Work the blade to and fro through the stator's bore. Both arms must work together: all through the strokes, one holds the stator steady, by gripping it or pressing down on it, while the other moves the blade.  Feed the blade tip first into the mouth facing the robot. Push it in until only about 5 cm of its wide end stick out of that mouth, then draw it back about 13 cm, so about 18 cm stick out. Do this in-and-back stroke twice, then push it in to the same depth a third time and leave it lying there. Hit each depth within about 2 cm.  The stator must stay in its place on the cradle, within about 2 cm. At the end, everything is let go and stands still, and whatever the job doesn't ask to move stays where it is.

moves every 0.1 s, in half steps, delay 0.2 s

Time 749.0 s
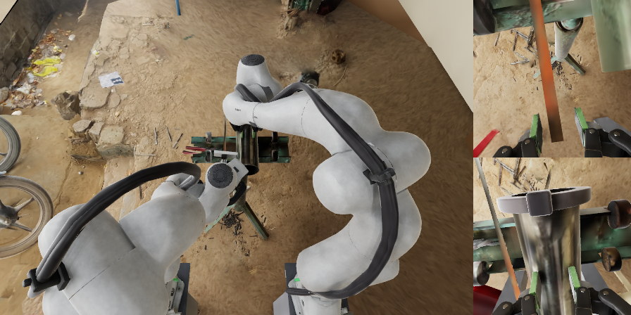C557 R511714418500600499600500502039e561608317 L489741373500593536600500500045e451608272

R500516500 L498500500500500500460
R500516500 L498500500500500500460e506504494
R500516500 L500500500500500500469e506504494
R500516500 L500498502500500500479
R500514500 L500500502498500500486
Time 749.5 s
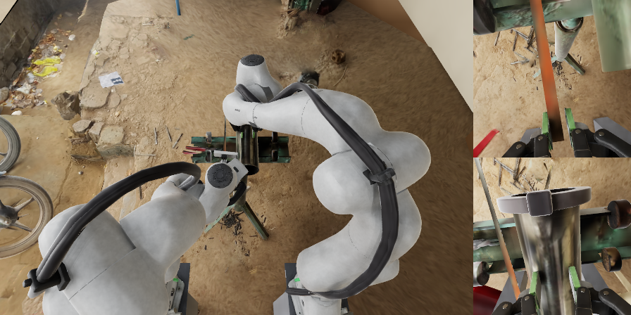C557 R511714418501600499600499501040e561608317 L489741373500593536600500500015e451608272

R500514500 L500500500498500500486
R500516500 L502500500500500500486
R500516500
R500516500
R500514500
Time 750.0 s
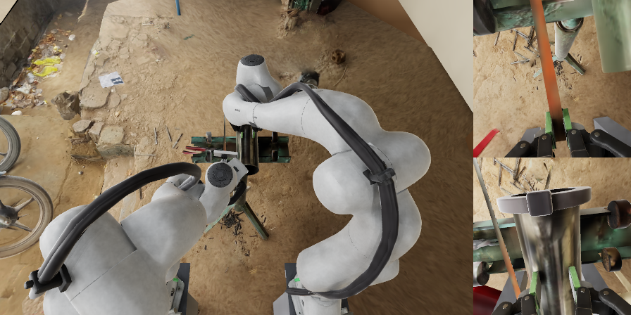C557 R511714418501600499600499501040e561608317 L489741373500594535600500500015e451609271

R500514500
R500516500
R500516500
R500514500
R500514500
R500516500
R500516500
R500514500
R500514500
R500516500 L501490486
R500516500 L500478474
R500516500 L503468450
R500516500 L506468436500496500490
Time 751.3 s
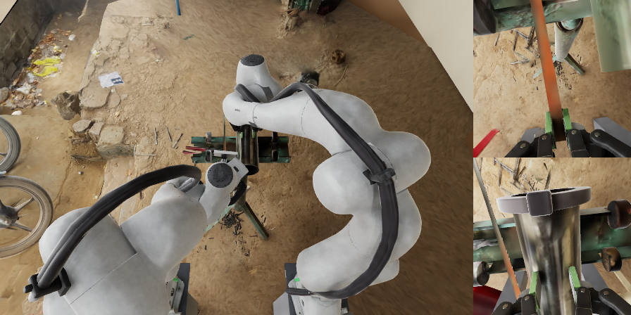C557 R511714418501600499600499501040e561608317 L490739371500593536600500500015e449610266

R500514500 L505478450
R500514500 L509490450498496500490
R500516500 L514498445498494500490
R500516500 L520498433500494500490e462536435
R500514500 L516494431502492500490
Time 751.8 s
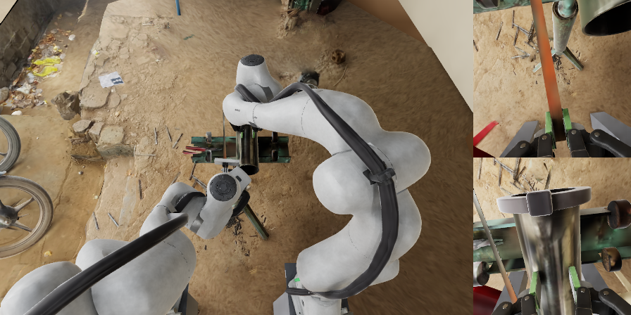C557 R511714418501600499600499501040e561608317 L492734358499594535600500503015e440617248

R500514500 L516500431500492500490
R500516500 L521500429500492500490
R500516500 L513500453
R500514500 L511498455500496500490
R500514500 L512500445498494500490
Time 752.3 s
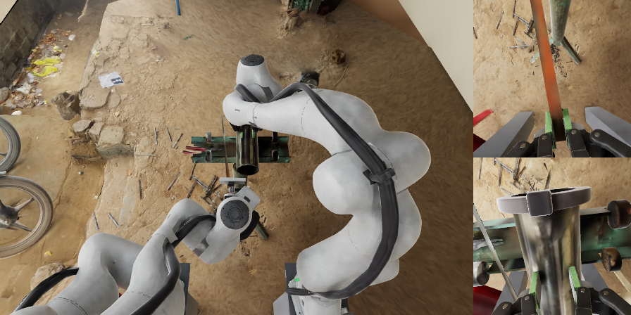C557 R511714418501600499600499501040e561608317 L497733341497593536600500509015e429626235

R500516500 L519500425500494500490e450542467
R500516500 L511498449e464538470
R500516500 L507500454500496500490
R500514500 L510502444498494500490
R500514500 L517500423
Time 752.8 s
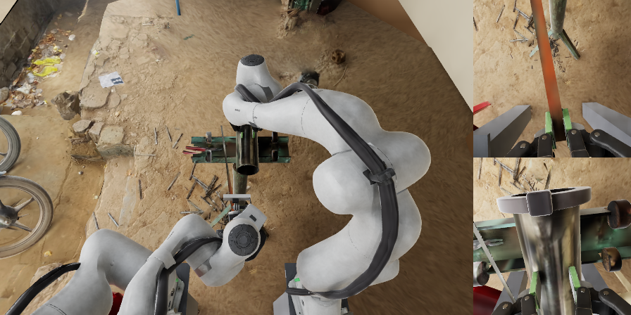C557 R511714418501600499600499501040e561608317 L500733328496593536599500513015e419634229

R500516500 L509498448502498500490
R500516500 L505500456e473526488
R500514500 L507500446498496502490e477524491
R500516500 L513498425
R500516500 L507498448
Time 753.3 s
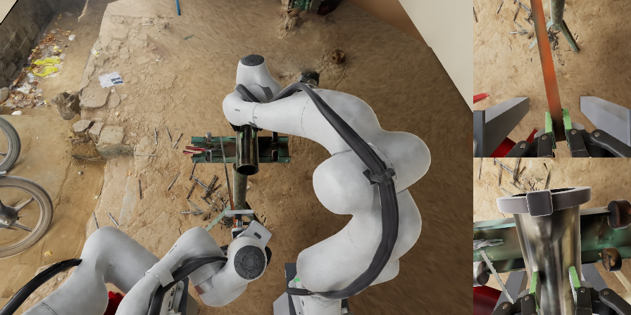C557 R511714418501600499600499501040e561608317 L503734313495594535599500515014e411638228

R500514500 L503500454
R500514500 L505500446
R500516500 L509498422
R500516500 L503500448e472524496
R500514500 L501500456e478522495
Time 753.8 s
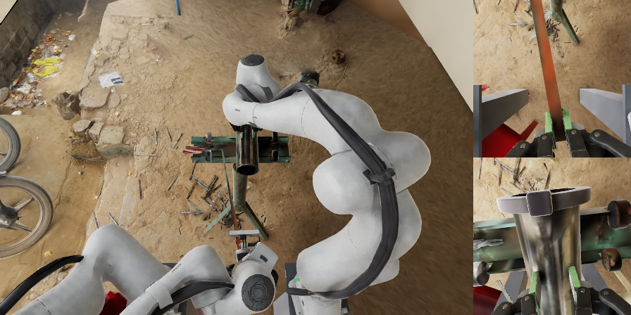C557 R511714418501600499600499501040e561608317 L506733297494594535599500515015e404643227

R500514500 L505500446
R500516500 L509498424
R500516500 L503498450
R500514500 L501500456
R500514500 L505500450
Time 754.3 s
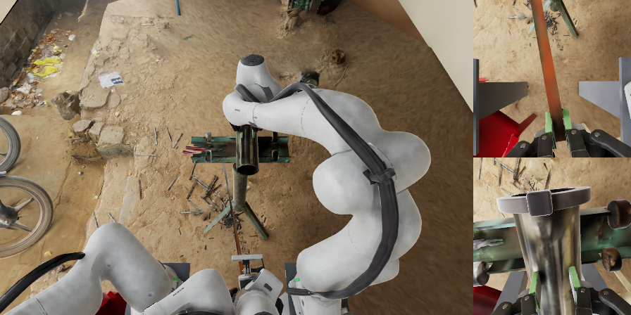C557 R511714418501600499600499501040e561608317 L507733283494593535599500515015e398646227

R500514500 L506498438500502500490
R500516500 L503498458
R500516500 L500500474500504500490
R500514500 L502500474500506500490
R500514500 L504498472500506500490
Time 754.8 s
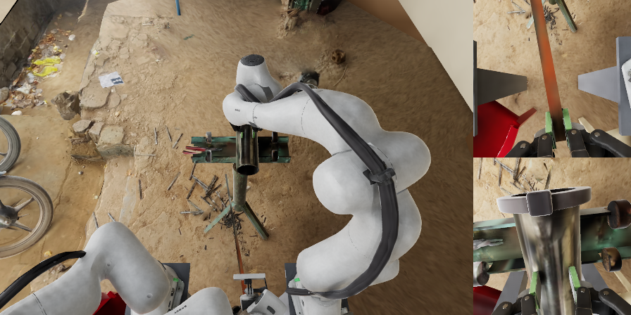C557 R511714418501600499600499501040e561608317 L508734272495594535599501513014e396647228

R500516500 L501498480500504500490e490508501
R500516500 L501498492500510500490e488508501
R500514500 L502498500502516498490
R500514500 L501498510502512498490
R500516500 L499500514500508500490
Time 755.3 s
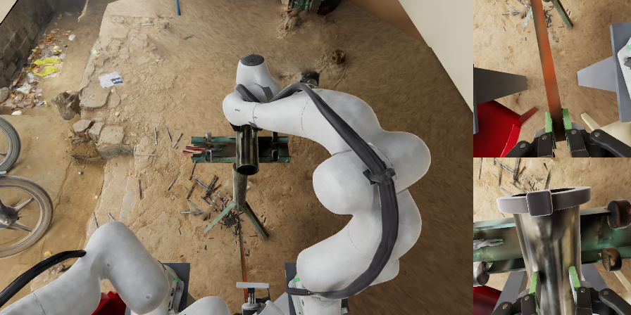C557 R511714418501600499600499501040e561608317 L509734268499593536600500503014e394648228

R500514500 L501498516500506500490
R500516500 L501496514500506500490
R500514500 L499498510
R500514500 L498498506
R500516500
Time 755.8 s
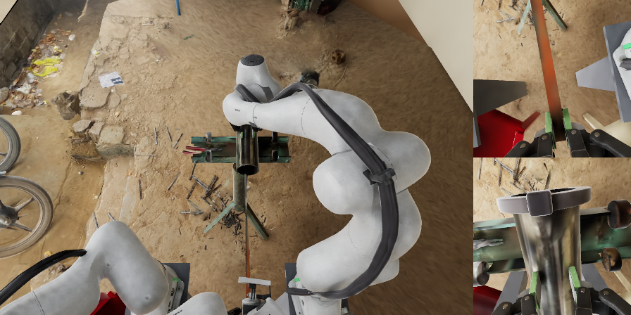C557 R511714418501600499600499501040e561608317 L510734271500593536600501498014e393648229

R500516500
R500514500
R500514500
R500516500
R500516500
R500514500
R500514500
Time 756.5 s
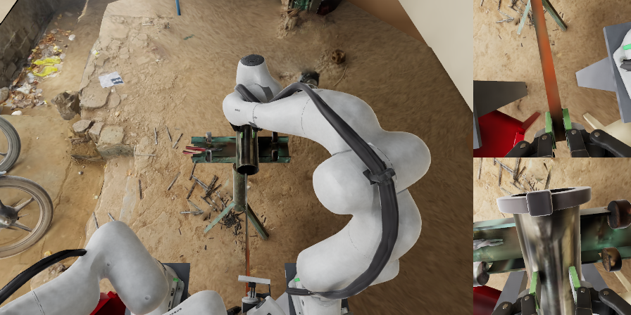C557 R511714418501600499600499501040e561608317 L509733272500593536600500498014e393648229

R500516500 L501500516
R500516500 L502500532500500498490
R500514500 L503500554
R500514500 L502498564
R500516500 L502498568
R500516500 L504498568
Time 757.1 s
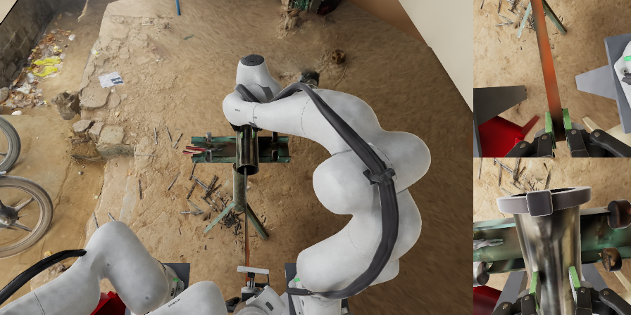C557 R511714418501600499600499501040e561608317 L509733281501593537600499498014e395647229

R500514500 L506498566
R500514500 L506498566
R500516500 L506496568e545496481
R500516500 L506496570e551496481
R500514500 L507498551
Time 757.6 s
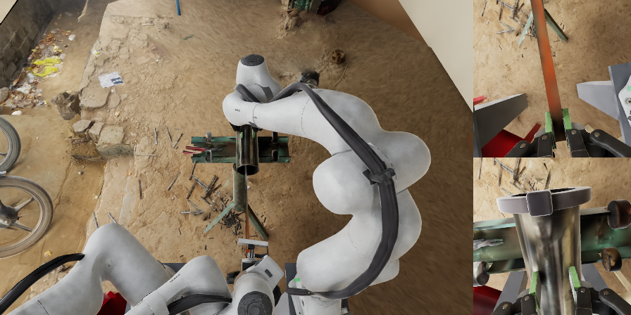C557 R511714418501600499600499501040e561608317 L510733301501593537600500498014e404644226

R500514500 L507498549498498500490
R500516500 L506498557
R500514500 L507496577
R500514500 L507498553
R500514500 L507498547500498500490e548494495
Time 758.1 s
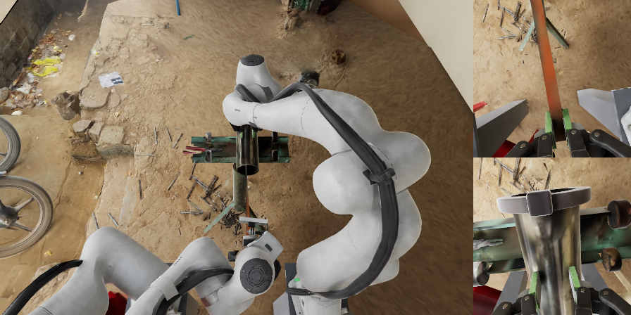C557 R511714418501600499600499501040e561608317 L511732316500593536600500500014e417641225

R500516500 L505498554e554496497
R500516500 L503500578
R500514500 L507502553
R500514500 L509500545
R500514500 L505498554
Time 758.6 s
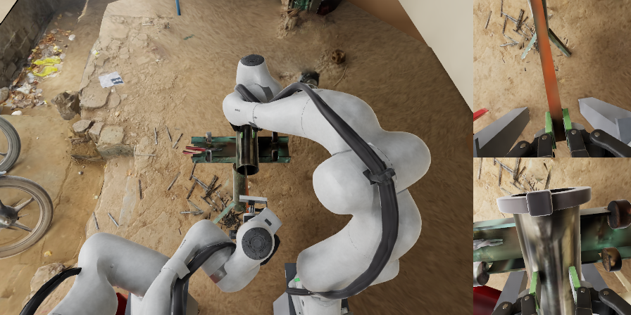C557 R511714418501600499600499501040e561608317 L512732330500594535600500501014e431636226

R500516500 L499500578500498500490
R500514500 L502500556
R500514500 L507498549e553490519
R500516500 L503498554e551492519
R500514500 L499500576
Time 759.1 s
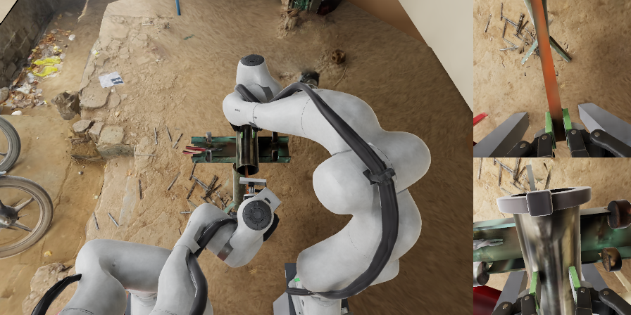C557 R511714418501600499600499501040e561608317 L512731343500594535600499501014e445629233

R500514500 L504500556
R500514500 L507500549
R500514500 L500498556
R500516500 L497498576
R500514500 L502500556
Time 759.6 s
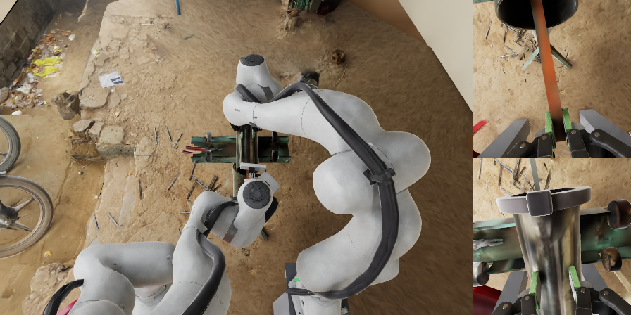C557 R511714418501600499600499501040e561608317 L512731358500593536600499501014e456625242

R500514500 L505498550
R500516500 L503498554
R500516500 L500498568
R500514500 L502500558
R500514500 L503500542
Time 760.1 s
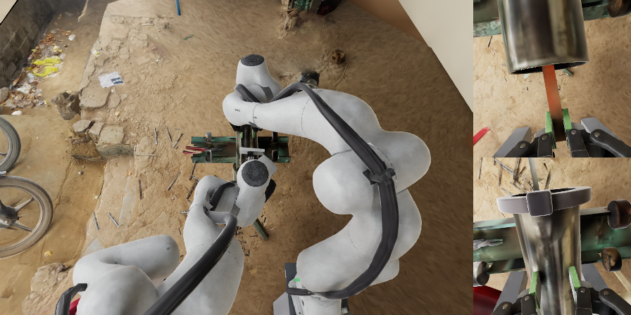C557 R511714418501600499600499501040e561608317 L511731374500593536600499502014e464621253

R500514500 L502500506
R500514500 L501500482502500500490
R500516500 L501502448
R500516500 L498502432
R500514500 L499500450
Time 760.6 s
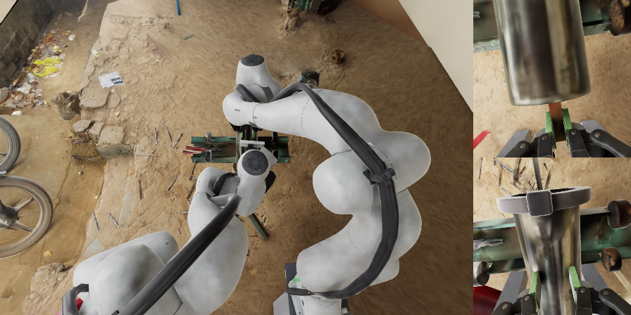C557 R511714418501600499600499501040e561608317 L512731374500593536600499501014e466620256

R500514500 L499498452
R500516500 L497500446
R500516500 L500500434
R500516500 L500500430
R500514500 L498500434
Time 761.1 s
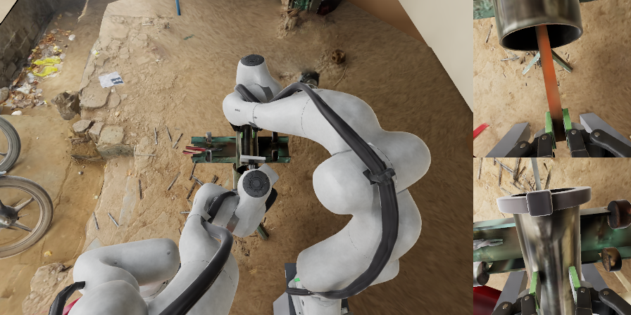C557 R511714418501600499600499501040e561608317 L512732358500593536600499501014e457625244

R500514500 L499500454
R500516500 L498498468
R500516500 L497500478
R500514500 L500498498
R500514500 L499498518e518506499
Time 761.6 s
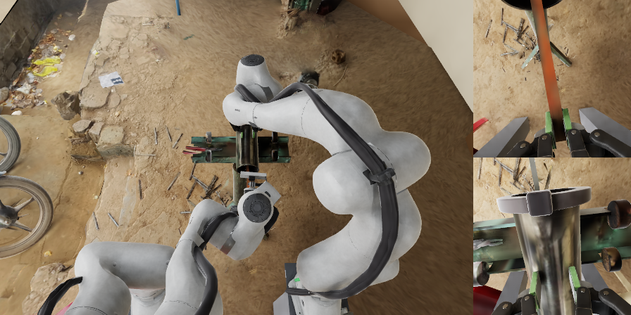C557 R511714418501600499600499501040e561608317 L512732347500593536600499501014e450629235

R500516500 L499498554e549492523
R500516500 L504498570
R500516500 L505500554
R500514500 L503500552
R500514500 L502498556
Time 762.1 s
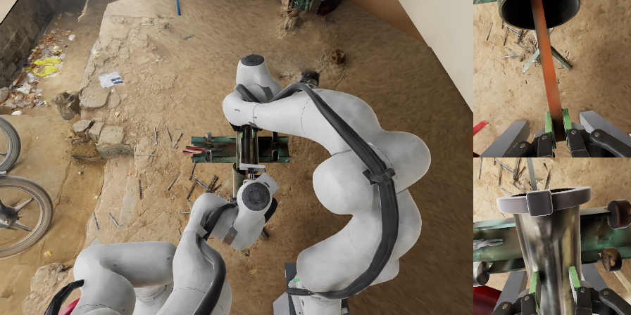C557 R511714418501600499600499501040e561608317 L512731358500593536600499502014e456627240

R500516500 L500498568
R500516500 L501498572
R500514500 L504498570
R500514500 L503498548
R500514500 L502500534
